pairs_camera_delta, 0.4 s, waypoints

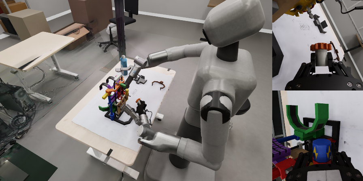R -104 12 1061, -55 83 11, 30 7 95, 32. L 26 88 1009, -11 -56 82, 56 -72 -41, 22. Camera 844, 0 -72 -69

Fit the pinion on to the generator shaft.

R: position x=-1 y=+0 z=+0 rotation rx=+0.0 ry=+0.0 rz=-0.1 grip=-9 | L: position x=-14 y=-14 z=+4 rotation rx=+3.6 ry=+2.5 rz=-13.7 grip=-22
